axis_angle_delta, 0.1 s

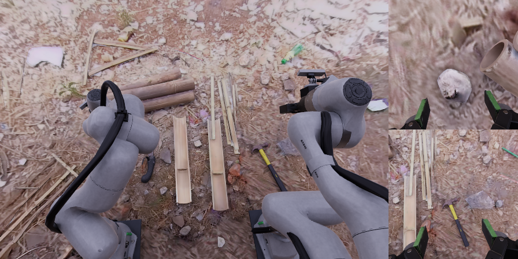R 346 -406 462, 48 -2 -88, 0 -100 2, 88. L 599 467 69, 16 22 -96, 81 -59 0, 88. Camera -157 2 1194, 52 -3 -85, -7 -100 -1

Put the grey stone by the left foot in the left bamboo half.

left position: 0.0 0.2 -2.3; rotation: 0.04 0.09 0.99 5.6
